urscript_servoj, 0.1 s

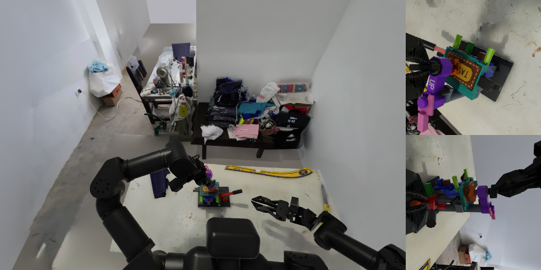R joints -34 -97 72 -125 -60 -24 27, 345 -169 170, 37 89 -28, 92 -39 -1, 8. L joints -119 46 -96 -113 -53 -69 -19, 398 58 241, 21 -37 -91, 87 49 0, 10. Camera -62 75 1182, 63 3 -77, 7 -100 1
servoj([-0.5897, -1.6895, 1.2544, -2.1760, -1.0492, -0.4223, 0.4668]) # right
rq_move(232) # right
servoj([-2.0812, 0.7999, -1.6696, -1.9684, -0.9242, -1.1983, -0.3313]) # left
rq_move(229) # left

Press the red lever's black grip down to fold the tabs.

servoj([-0.5897, -1.6903, 1.2544, -2.1760, -1.0492, -0.4227, 0.4668]) # right
rq_move(235) # right
servoj([-2.1948, 0.8036, -1.8685, -2.0463, -0.4157, -0.8734, -0.8835]) # left
rq_move(255) # left
